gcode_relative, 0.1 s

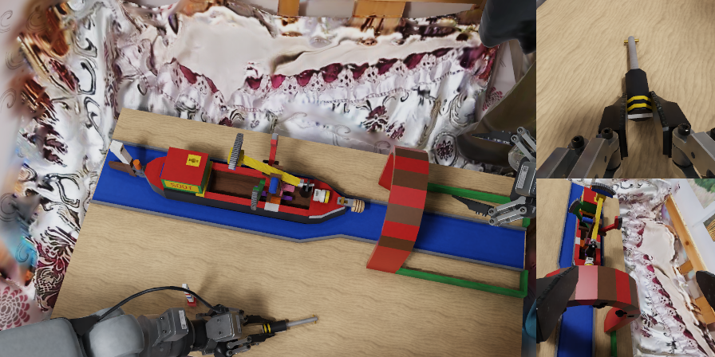R 492 -212 470, 47 73 -50, 86 -26 43, 91. L 313 63 149, 19 -79 -59, -97 -24 1, 19. Camera 106 59 1290, 40 1 -92, 3 -100 0

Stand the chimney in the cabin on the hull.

T1 G91 G1 X0.0 Y0.0 Z0.0 A0.0 B0.0 C0.0 S91.2
T2 G91 G1 X0.6 Y0.3 Z7.9 A1.2 B-1.0 C-1.3 S0.0
